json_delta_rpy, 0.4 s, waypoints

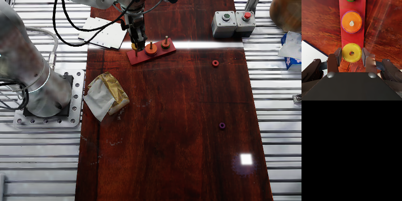R 307 174 83, 1 1 -100, 36 -93 0, 40. Camera 360 -353 847, -1 38 -93, 100 0 0

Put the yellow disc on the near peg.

{"arm": {"position": {"x": -5.0, "y": -4.1, "z": 0.0}, "rotation": {"roll": -0.1, "pitch": 0.5, "yaw": -0.1}, "grip": 0.00}}
